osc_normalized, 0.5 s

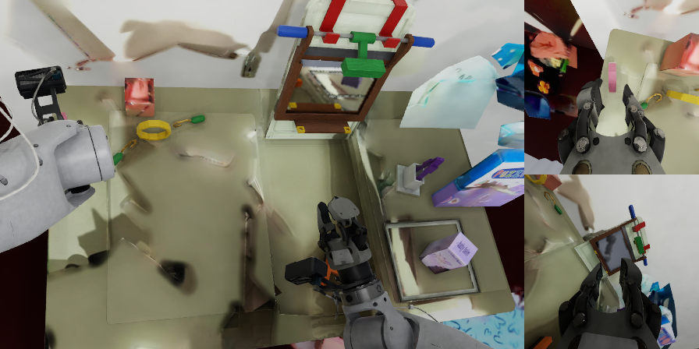R 378 -134 150, 95 28 13, 0 -42 91, 31. L 554 322 69, 57 17 -80, 28 -96 -1, 34. Camera 157 193 866, 35 -26 -90, -10 -97 24

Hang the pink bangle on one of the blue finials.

[0.000, 0.000, 0.000, 0.000, 0.000, 0.000, 0.51, 0.046, 0.014, -0.061, 0.000, 0.000, 0.000, 0.52]
